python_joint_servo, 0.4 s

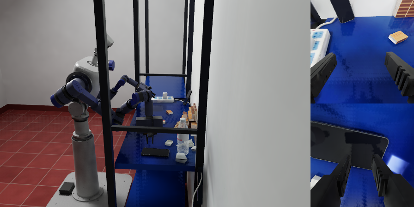R joints -33 121 123 -118 -52 122 28, 465 -370 84, 2 -1 -100, -98 -19 -2, 24. L joints 69 87 -68 -140 19 81 -16, 402 412 104, 85 1 -52, 1 -100 0, 56. Camera 641 -1775 836, -10 93 -34, 99 10 0
right.servo_j([-0.569, 2.104, 2.144, -2.055, -0.900, 2.128, 0.491])
right.gripper.move(0.024)
left.servo_j([1.211, 1.522, -1.183, -2.439, 0.325, 1.421, -0.288])
left.gripper.move(0.056)

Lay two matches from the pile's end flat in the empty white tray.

right.servo_j([-0.636, 2.122, 1.962, -2.028, -0.839, 2.120, 0.438])
right.gripper.move(0.011)
left.servo_j([0.823, 1.566, -1.156, -2.305, 0.186, 1.881, -0.316])
left.gripper.move(0.054)
